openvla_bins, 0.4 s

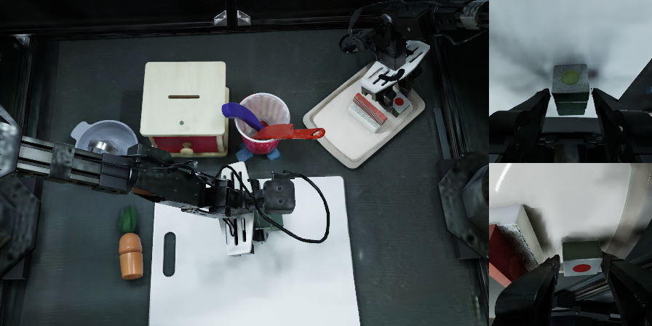R 305 -124 945, 23 58 78, 76 -61 22, 36. L 31 101 851, 51 28 81, -6 -93 36, 49. Camera 866, 0 -35 -94

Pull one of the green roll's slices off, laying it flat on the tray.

128 127 127 127 128 128 205 128 128 128 128 128 128 103
